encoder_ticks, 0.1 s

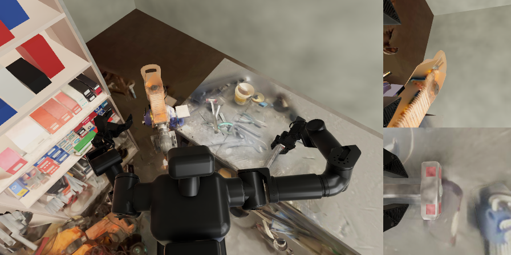R joints -12 -103 34 -93 -159 48 -44, 300 -522 26, 0 5 -100, -63 -78 -4, 42. L joints -3 8 30 -147 -8 68 -54, 483 334 216, 93 -27 -26, -28 -96 -1, 103. Camera -160 1 1185, 48 -3 -88, -5 -100 0
1911,882,2437,994,235,2599,1543,42,2009,2134,2388,380,1952,2819,1433,103

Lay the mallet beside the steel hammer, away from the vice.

1906,849,2406,972,195,2611,1508,42,2009,2134,2388,380,1952,2819,1433,103
